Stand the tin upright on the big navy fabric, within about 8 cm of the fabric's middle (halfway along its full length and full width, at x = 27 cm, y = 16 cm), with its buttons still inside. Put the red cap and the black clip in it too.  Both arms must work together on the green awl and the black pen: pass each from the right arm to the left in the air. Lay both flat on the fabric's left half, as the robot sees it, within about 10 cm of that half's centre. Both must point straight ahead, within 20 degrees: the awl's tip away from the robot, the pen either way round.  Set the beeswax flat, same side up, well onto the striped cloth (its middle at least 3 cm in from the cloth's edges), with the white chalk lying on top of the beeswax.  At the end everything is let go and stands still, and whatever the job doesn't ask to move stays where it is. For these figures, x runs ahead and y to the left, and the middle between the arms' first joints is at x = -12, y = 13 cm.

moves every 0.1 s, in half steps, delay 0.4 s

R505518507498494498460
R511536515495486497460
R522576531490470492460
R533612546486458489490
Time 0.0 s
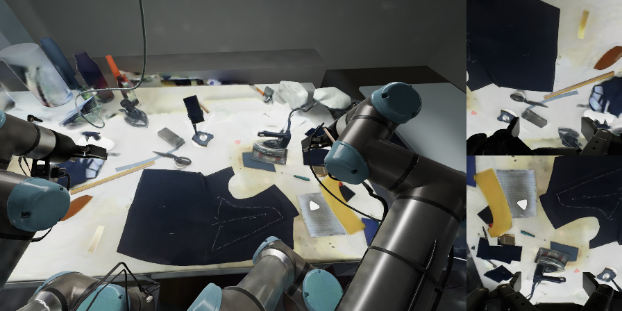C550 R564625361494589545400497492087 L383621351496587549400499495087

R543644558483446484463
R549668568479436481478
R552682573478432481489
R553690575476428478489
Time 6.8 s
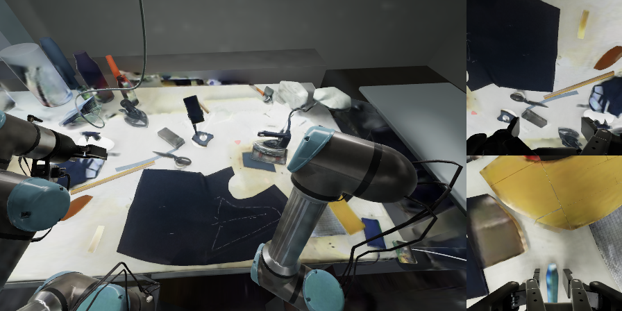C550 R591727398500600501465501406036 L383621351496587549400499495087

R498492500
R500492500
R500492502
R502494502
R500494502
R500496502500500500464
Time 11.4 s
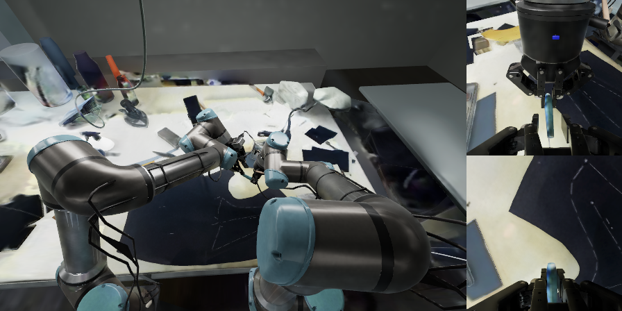C550 R518703382478597511455500411017 L508690387550583475455500411036

L503516497
L506530493
L510548490
L511564486
L513560486
L513554488
L510538490
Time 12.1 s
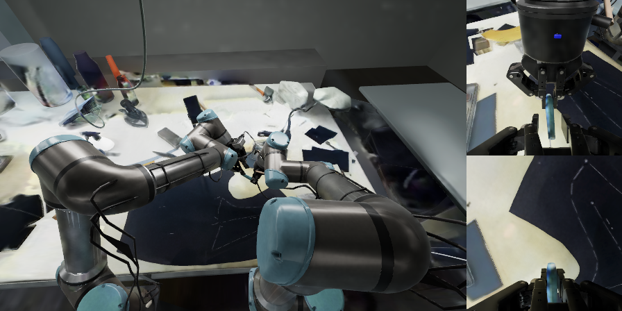C550 R518703382478597511455500411017 L508692387551583475455500411036

L506526493
L501514496500500502464
L498506498500500502464
L498504500500500502464
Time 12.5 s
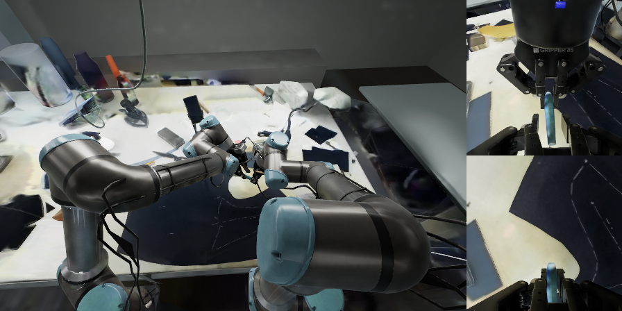C550 R518703382478597511455500411017 L510699385550583475455500411036

hold
L498500500500500502473
L498500500500500500486
L498500500500500500486
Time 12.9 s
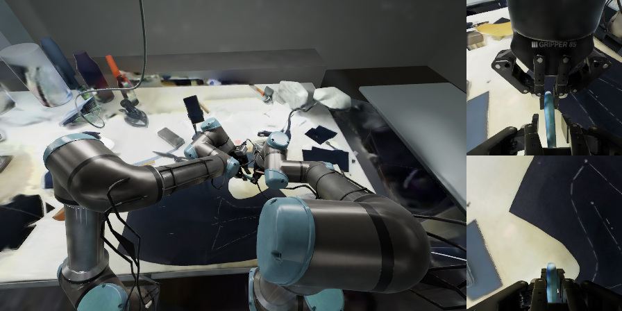C550 R518703382478597511455500411017 L511700385550583475455500411032

L498500500500500500486
hold
R500500500500500500516
R500500500500500500516
R500498500500500500516
R500498500500500500516
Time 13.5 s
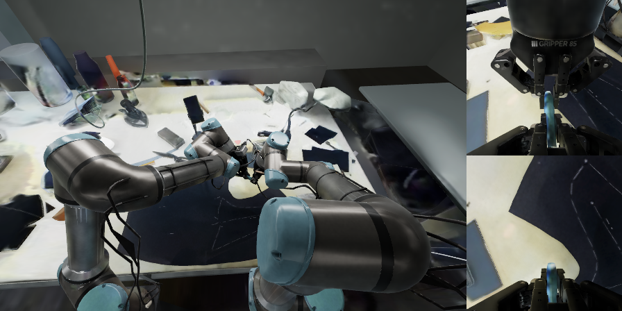C550 R518703381478597511455500411017 L510700385550583475455500411014

R522494491500500500510 L480494508
R543492481 L461488518
R594492479498510498492 L415484523498506500490
R636494478497518497492 L376480524498512498490
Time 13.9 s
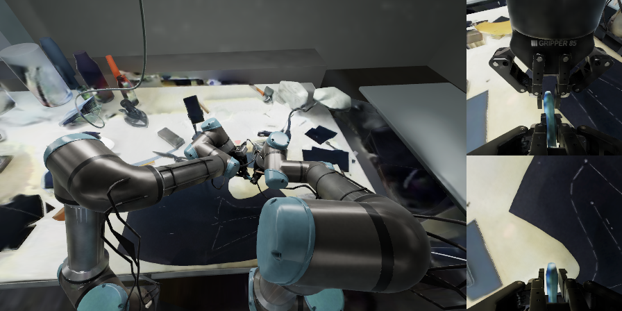C550 R518703382478597511455500411033 L510700385550583475455500411014

R675502493493532494492 L343490499495532495490
R703510507491542494490 L320500471490550492490
R719516518489550494500 L308514440486566489490
R728520525487554493500 L303522419484574488490
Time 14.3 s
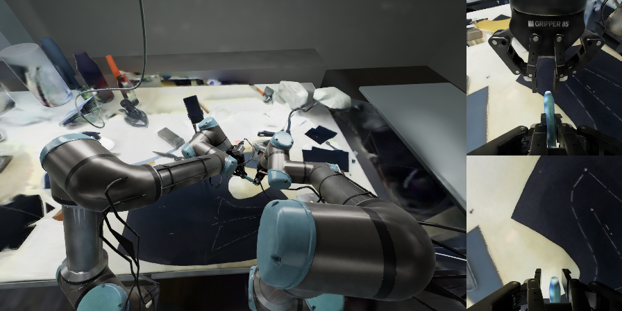C550 R525702380479597511454500411033 L504700387549583473454499411014

R733522530487556493500 L301526408483580486490
R735522532487558493500 L302530402483582486490
R736522532488558491500 L301532400483582486490
R736524534488558491500 L301532398483582486490
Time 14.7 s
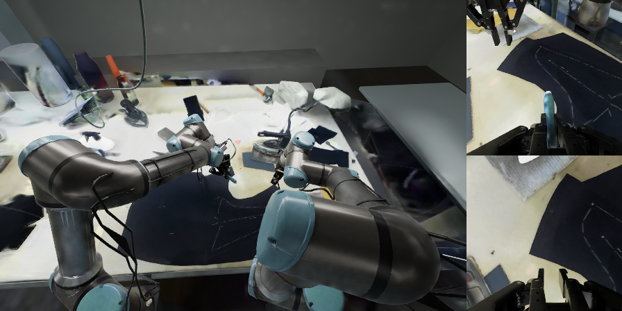C550 R546703381483598511441499419024 L485701384545581462439497421014

R736524534488558491500 L299536397482582488490
R736524534488558491500 L300538395480584488490
R736524532488558491500 L322554406482576488490
R736524532487558493500 L343570419484568490490
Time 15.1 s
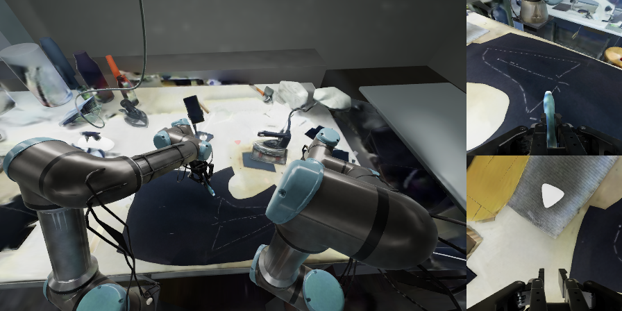C550 R574705385488599509423497436024 L461704373533576444416496446014

R735526532487558493500 L386582441490548492490
R733526532487558493500 L423590461493530494490
R705534528489552494500 L454578476497516497490
R677542524491548494500 L476564489498508500490
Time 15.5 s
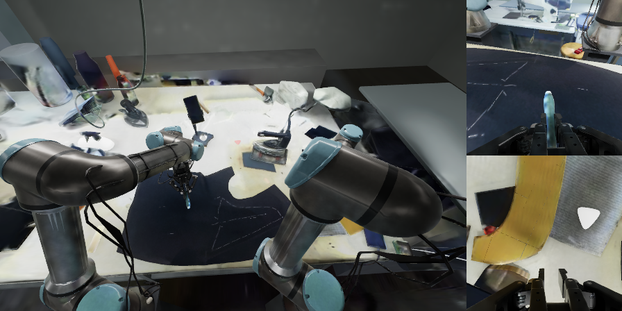C550 R606708390495600506409498459024 L435711359512569429402498481014

R631554518493534494500 L487542493
R594564512497522497500 L495526497
R558552508498512498500 L496514499
R534538505 L498508500
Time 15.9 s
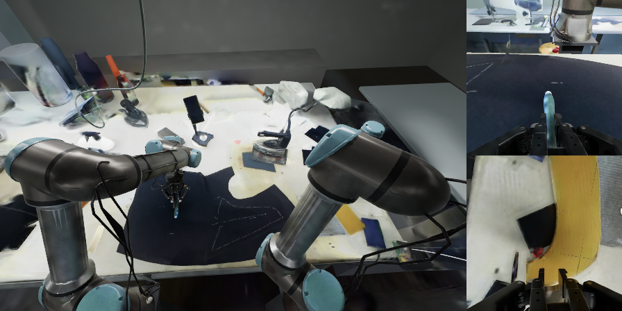C550 R632711394498600502402499481024 L426720355505567426400500493014

R518522502 L500504500
R508512502
R504506501
R502504500
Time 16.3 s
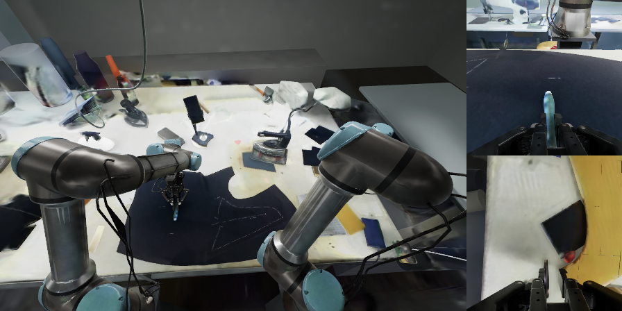C550 R643718396500600500400500490024 L425723354504567426400499494014

hold
hold
hold
hold
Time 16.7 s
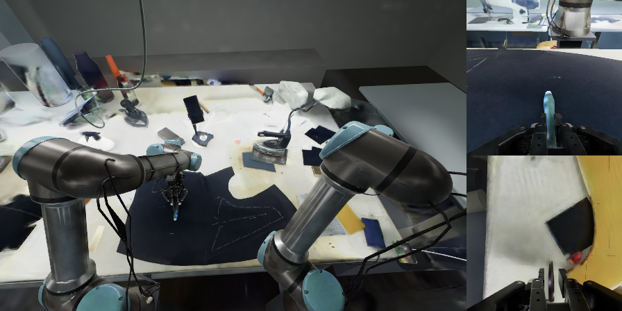C550 R644719396500600500400500491024 L425724354504567426400499494014

R498514500 L500498500500500498522
R496532499 L500498500500500498522
R496540499 L500498500500500500522
R496544499 L500498500500500500522
R496534499 L500498502500500500521
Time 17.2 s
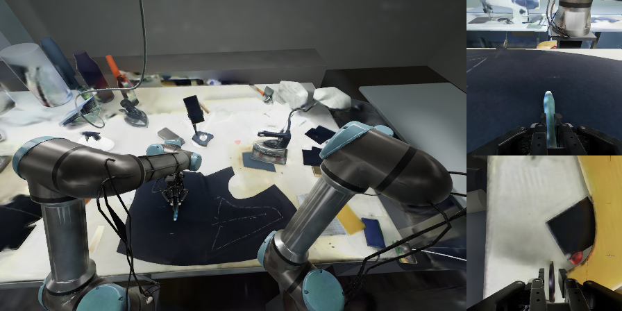C550 R644720396500600501400500491024 L425724354504567426400499494014

R498522500
R498512500
R498506500
R498504500498500502476
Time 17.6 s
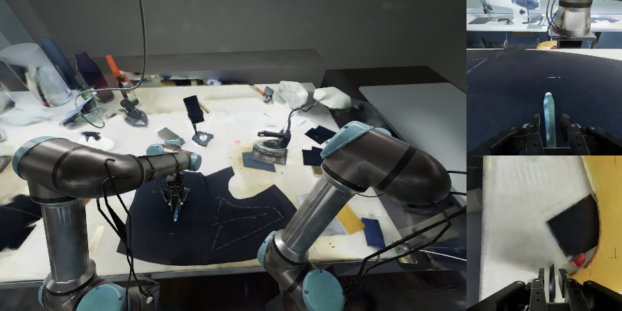C550 R644723396500600501400500491024 L425724354504567426400500494034

R498502500498500502476
R498502500498500502476
hold
R500500500500500500490
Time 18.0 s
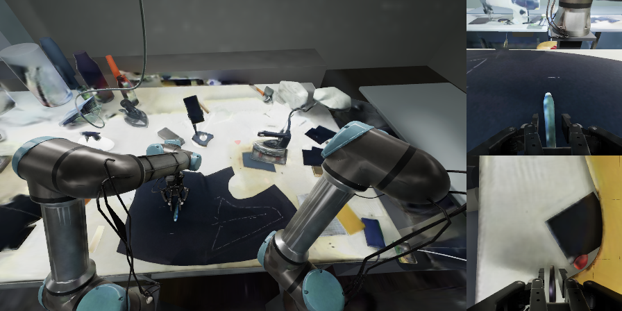C550 R644725396500600501400500491024 L425723354504567426400500494036

R498500500500500500492
R500500500500500500492
R500500500500500500492
R498476500 L500486498
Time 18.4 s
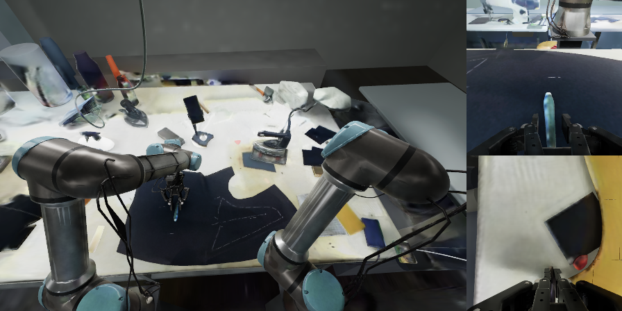C550 R644726396500600500400500491008 L425723355504567426400500494036

R498452500 L500470498
R468416497502494500492 L508438502
R440382495504486501492 L517410506
R384394489508474502492 L549396519504486501500
R338414482509462504492 L580390529505470503500
R304442478511454506492 L614408543509456506500
R283462474511450506492 L638424552511448506500
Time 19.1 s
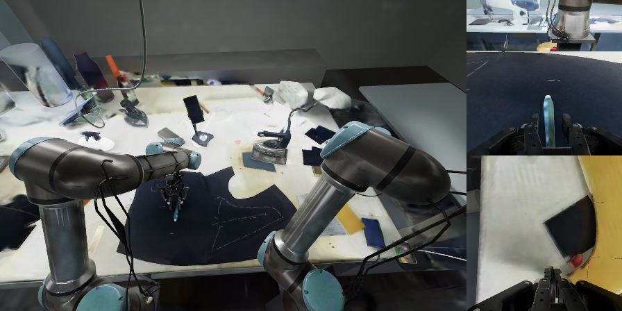C550 R642719395499600500401499490008 L425719355504567426400500494036

R272474474513446507492 L655442558513442507500
R269478473513446507492 L665452562513440507500
R267482472513446507492 L670458565513440507500
R267482472513446507492 L672460566513440507500
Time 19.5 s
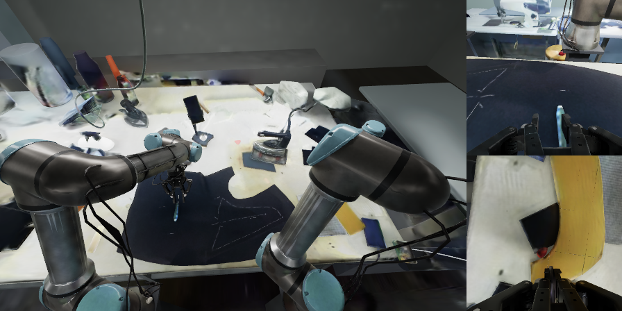C550 R622710393497600503403498474008 L435707358512569428402498482036

R265484472512446509492 L672462566511440506500
R265484472512446509492 L672462566511438506500
R265484472512446509492 L672462566511438506500
R265484472513446507492 L672462566513438507500
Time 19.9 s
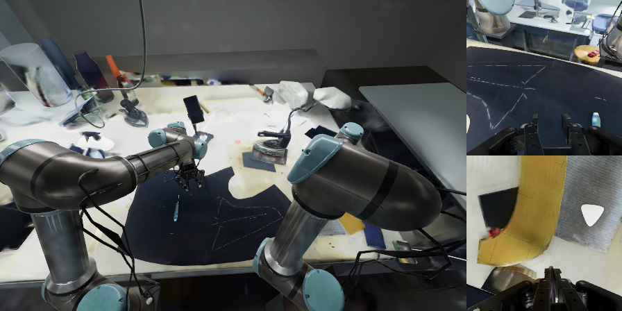C550 R594707390493600507412497453008 L455702366526573437409497458036

R265484472513446507492 L670460565513438507500
R265484472513446507492 L671460563513440507500
R271484471511446506492 L661462559511442506500
R275484472511448506492 L651464557511446506500
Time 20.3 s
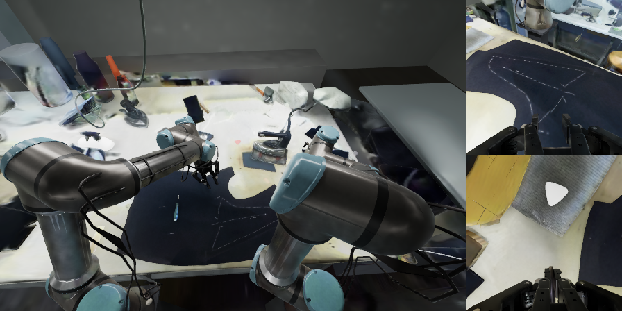C550 R566706387488599509425497434008 L475698374538577450423496436036

R309486475509456506492 L625472547509456506500
R339488480509462506492 L602480538507464504500
R391492485505474503492 L570486525503476503500
R432494492503484503492 L544492516502484500500
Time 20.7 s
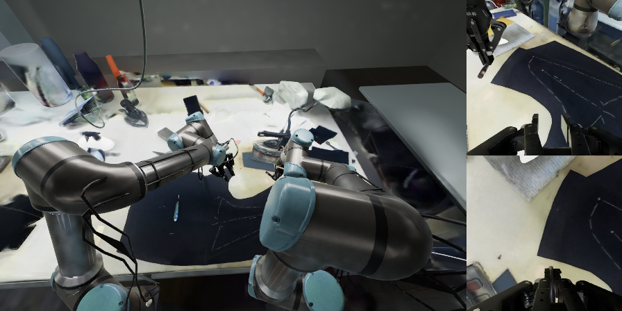C550 R538704384483598511441498419008 L495694382546581465441498419036

R464496494502492502492 L525496507500492500500
R482496498 L514500503
R492498500 L506500501
R496498501
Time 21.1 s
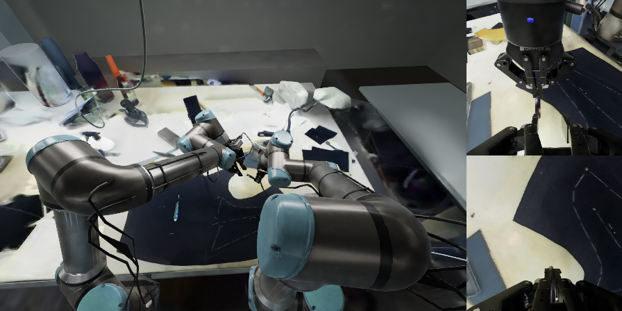C550 R520703382479597510454500411008 L506691386549583473453500412036

hold
hold
hold
hold
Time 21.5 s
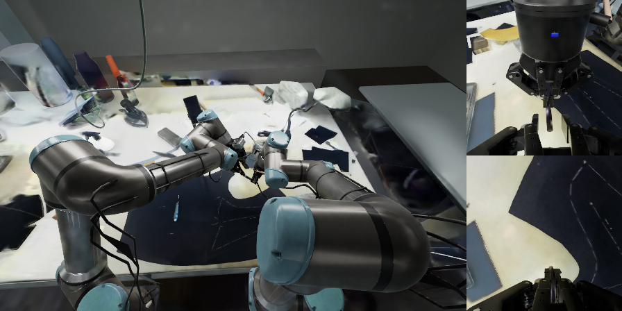C550 R518703381478597510455499411008 L508691387550583474455500411036

L505516497
L507530495
L512548492
L515564489
L515560489
L515554489
L510538492
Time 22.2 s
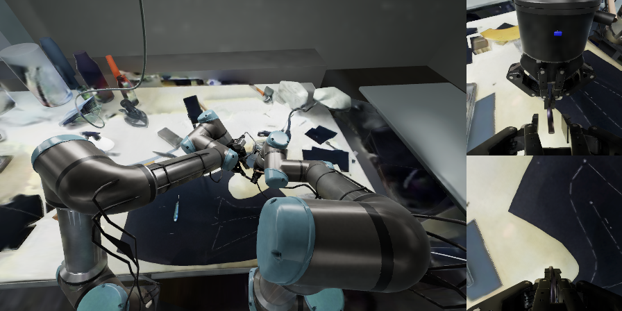C550 R517702382478597510455499411008 L509692386550583474455500411036

L508524493
L503514497502500500464
L498506498502500500464
L498504500500500500464
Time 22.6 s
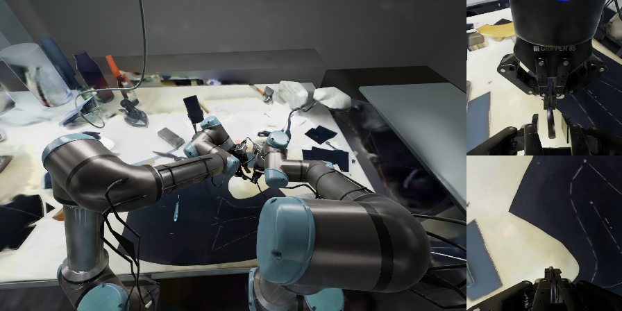C550 R518702382478597511455500411008 L511700385550583474455500411036

hold
L498500500500500500473
L498500500500500500489
L498500500500500500490
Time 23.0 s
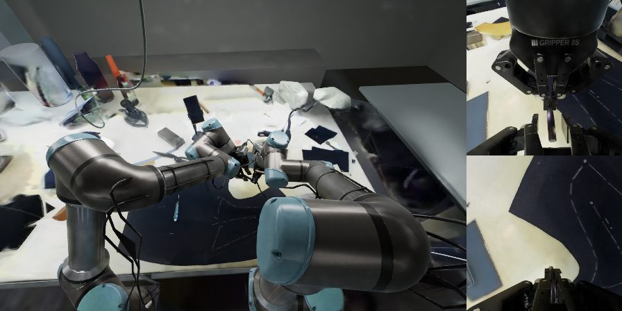C550 R518702382478597511455500411008 L511701385550583475455500411032

L498500500500500502490
R500500500500500500525 L498500500500500502490
R500500500500500500525
R500498500500500500525
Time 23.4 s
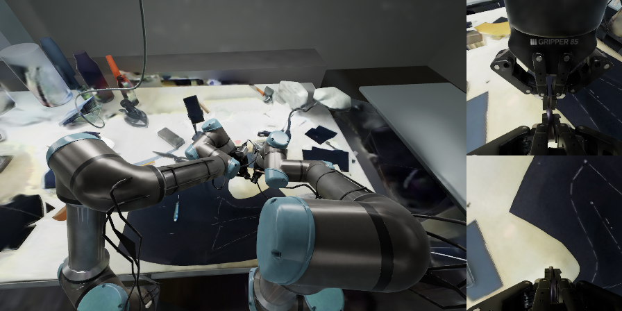C550 R518702382478597511455500411008 L511701385550583474455500411010

R500498500502500498525
R520496492502500498514 L481492510
R538492486 L463488519
R583494485500494498540 L417482525500504498490
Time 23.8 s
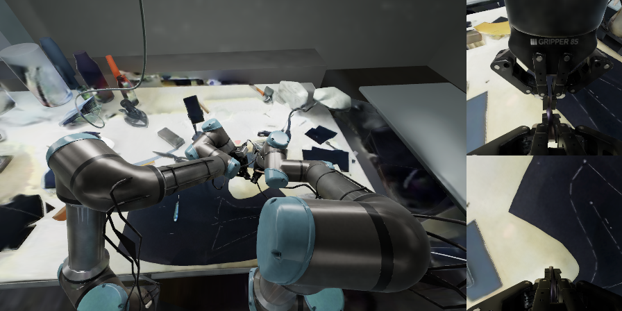C550 R518702382478597510455499411014 L511701385550583474455499411010

R621494489499490496540 L377478529498508498490
R655504511498482491540 L339488506495526495490
R679514532496476489540 L314498482491542492490
R693520552497472487540 L299512457488556491490
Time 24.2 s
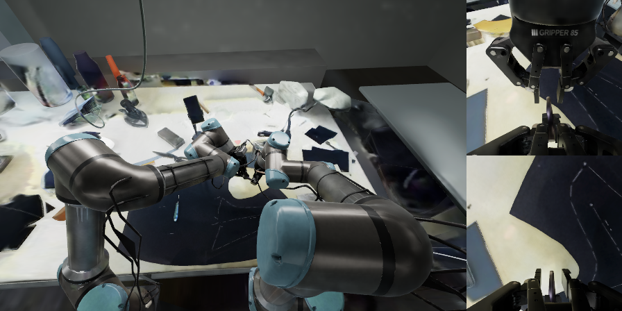C550 R520702381479597511455501411033 L508701386549583474455499411010

R701526564495468485525 L293520437486564489490
R704528568495466485514 L291524426486568489490
R706530571495466485514 L290524422486570489490
R707532573495466485500 L290526420486570489490
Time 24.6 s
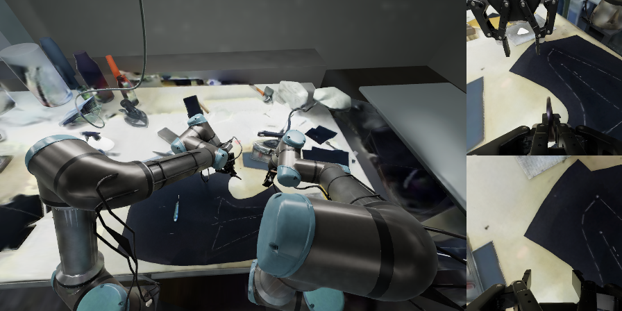C550 R539702383481598509462501407073 L488700387547582466444498417010

R707532573495466485500 L289526418484570488490
R707532573498466483500 L289528418484570488490
R707532573498466483500 L289530418484570488490
R703534572498466483500 L287532417484572488490
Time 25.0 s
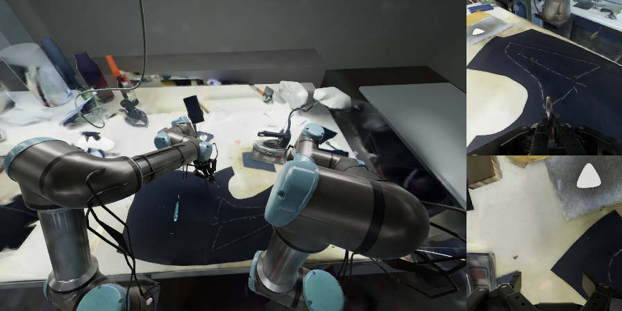C550 R563705391487599505476502403087 L463704378538578450423496436010

R699536572496466483500 L286532419484572488490
R673542562497470485500 L309548426486566491490
R646548552496474489500 L332564435486558491490
R609558538498482491500 L378578451489542494490
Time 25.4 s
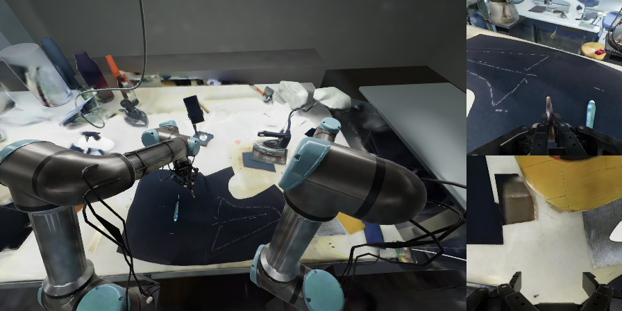C550 R588709400493600503490502401087 L437707368524573436408497462010

R576564527499488496500 L415588465493526496490
R548552516498494498500 L451578479496514499490
R529536508 L474566488498508500490
R515522505 L487544493
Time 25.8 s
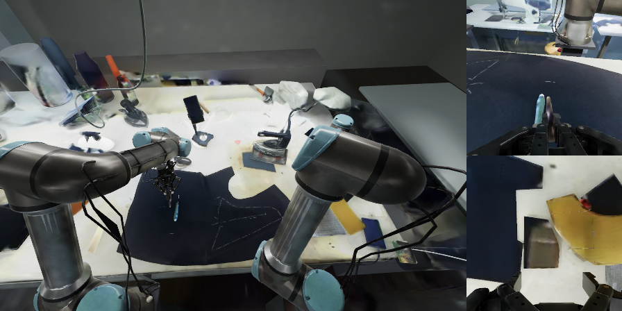C550 R608714407499600501503501400087 L415713360508568427401499488010

R508512502 L493528496
R506506501 L497516497
R504504501 L498510500
R502502500 L500506500
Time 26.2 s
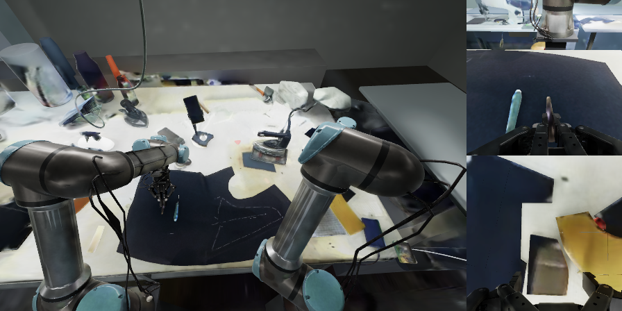C550 R613720409500600500505500400087 L409722358504567426400500494010

hold
hold
hold
hold
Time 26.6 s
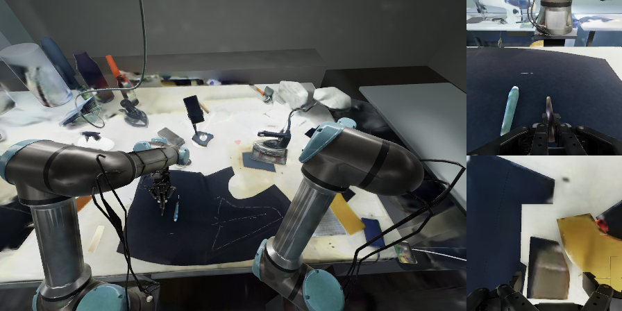C550 R614720409500600500505500400087 L409723358504567426400500495010

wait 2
R495510503500508500500 L500498500500500500522
R491520504500516500500 L500498500500500500522
R491532504500514500500 L500498500500500500522
R491540504500512500500 L500498500500500500522
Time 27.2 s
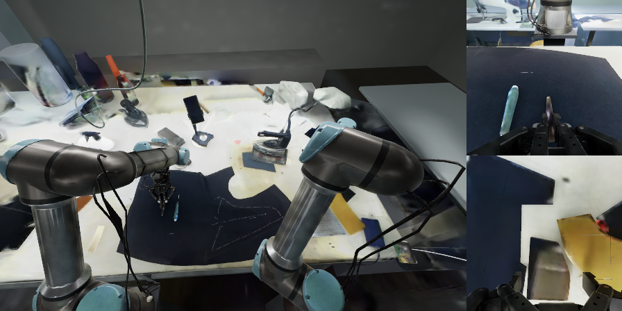C550 R614721409500600500505500400087 L409724358504567426400500495010

R493534503500506500500 L500474502500500500519
R494524501 L499452504
R496514499500502500460 L493408521512500501500
R496504499500500500460 L489372534524500501500
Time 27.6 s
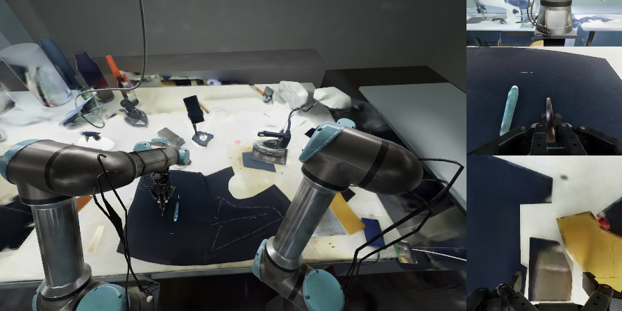C550 R613723410500600500500500400087 L409724357504567426400500495030

R498502500500500500460 L477352560551500503500
L466344581575500504500
R498500500500500500460 L466362581577498504500
R498500498500500500460 L466384574575498504500
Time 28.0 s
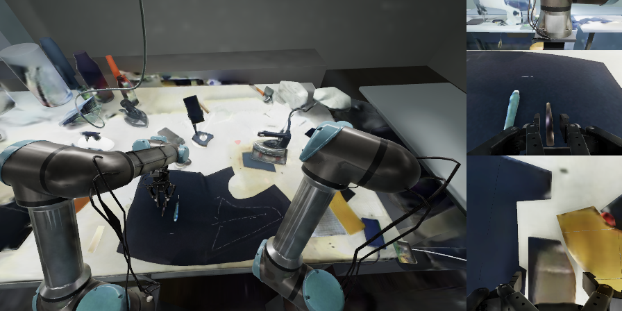C550 R613725410500600500499500400087 L409717359504568427400500495032

R498500498500500500460 L474420554553498503500
R498500498500500500460 L483450533535500501500
L490472518518500502500
L496486509510500500500
